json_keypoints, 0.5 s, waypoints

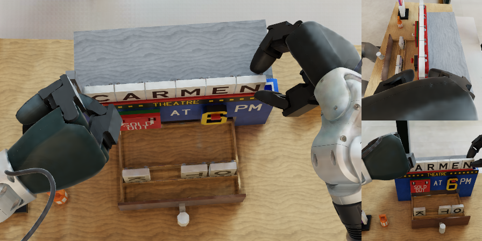R 403 -104 234, -6 73 -68, 100 9 0, 24, tips -26 63 124, -26 94 123, -58 39 54. L 364 114 274, 88 8 -47, 8 -100 -2, 5, tips 11 77 121, 10 82 120, 46 35 50. Camera 144 -8 880, 31 0 -95, 2 -100 0
{"right": {"points": [411.0, -191.5, 315.0, 381.4, -105.4, 233.8, 425.0, -101.7, 233.7], "thumb": [-26.2, 63.4, 124.4], "index": [-25.9, 94.0, 122.5], "middle": [-57.8, 39.1, 53.5]}, "left": {"points": [258.9, 104.3, 331.1, 365.2, 101.7, 274.2, 363.1, 126.2, 274.5], "thumb": [11.3, 76.5, 121.2], "index": [9.7, 82.3, 120.3], "middle": [46.4, 34.9, 50.4]}}

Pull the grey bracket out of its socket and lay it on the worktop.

{"right": {"points": [411.0, -191.5, 314.9, 378.5, -105.6, 233.8, 427.7, -101.5, 233.5], "thumb": [-26.0, 64.0, 124.2], "index": [-25.7, 93.2, 122.3]}, "left": {"points": [269.9, 138.0, 369.1, 368.0, 142.4, 299.4, 363.3, 161.7, 297.0], "thumb": [11.5, 75.7, 121.5], "index": [9.9, 83.0, 120.6]}}
